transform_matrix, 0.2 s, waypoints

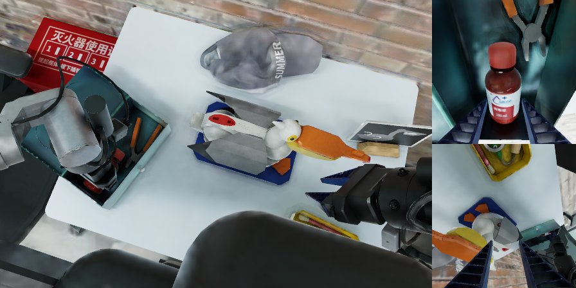R 272 -118 204, 2 45 -89, -82 52 24, 43. L 180 340 32, -14 5 -99, -32 -95 0, 56. Camera 128 35 872, 25 8 -97, 29 -96 0
right matrix: -0.572 -0.820 0.023 0.272 -0.725 0.519 0.453 -0.118 -0.383 0.242 -0.891 0.204; gripper: 0.043
left matrix: 0.938 -0.315 -0.143 0.180 -0.312 -0.949 0.048 0.340 -0.151 0.000 -0.989 0.032; gripper: 0.056

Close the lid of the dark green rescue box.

right matrix: -0.572 -0.820 0.022 0.272 -0.725 0.518 0.454 -0.118 -0.384 0.244 -0.891 0.204; gripper: 0.044
left matrix: 0.938 -0.314 -0.149 0.179 -0.310 -0.949 0.050 0.341 -0.157 -0.001 -0.988 0.031; gripper: 0.057
